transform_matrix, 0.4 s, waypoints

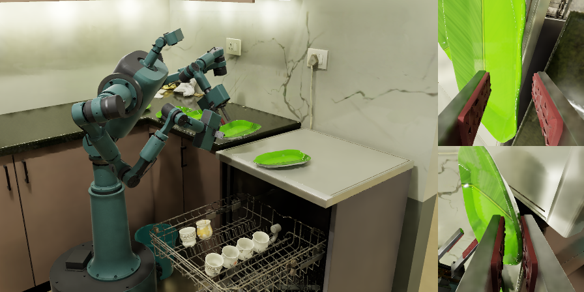R 349 20 78, 45 75 -47, -28 -38 -88, 9. L 352 174 103, 54 -32 -78, -67 40 -63, 28. Camera 520 -1715 671, -10 93 -34, 99 10 0
right matrix: 0.845 -0.281 0.455 0.349 -0.533 -0.384 0.754 0.020 -0.038 -0.880 -0.474 0.078; gripper: 0.009
left matrix: -0.513 -0.667 0.541 0.352 -0.859 0.399 -0.322 0.174 -0.001 -0.629 -0.777 0.103; gripper: 0.028

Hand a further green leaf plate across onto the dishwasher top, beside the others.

right matrix: 0.714 -0.354 0.604 0.424 -0.700 -0.338 0.630 -0.044 -0.018 -0.872 -0.489 0.074; gripper: 0.000
left matrix: -0.209 -0.910 0.357 0.319 -0.961 0.122 -0.249 0.285 0.183 -0.395 -0.900 0.120
